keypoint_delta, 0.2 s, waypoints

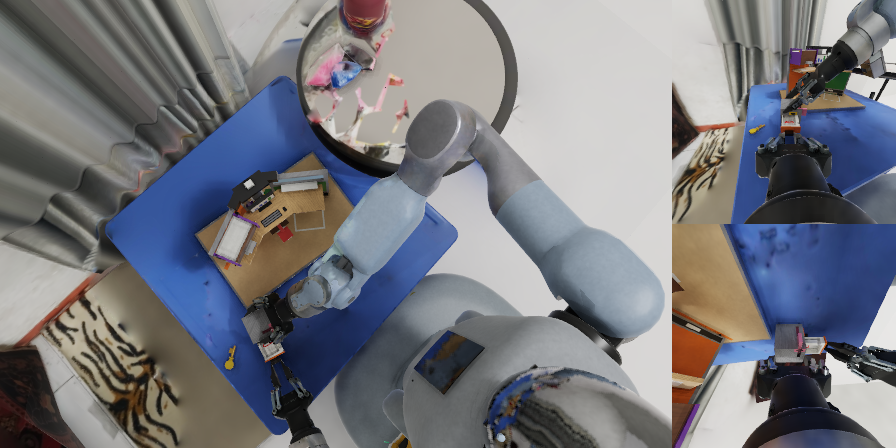R -184 1232 -48, -63 71 -32, 46 0 -89, 64. L -131 1255 -131, -40 49 78, 89 -1 46, 21. Camera 1304, 0 99 15, 100 0 0

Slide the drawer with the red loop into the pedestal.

R500500500520500462482500535 L499498504480501489518500509
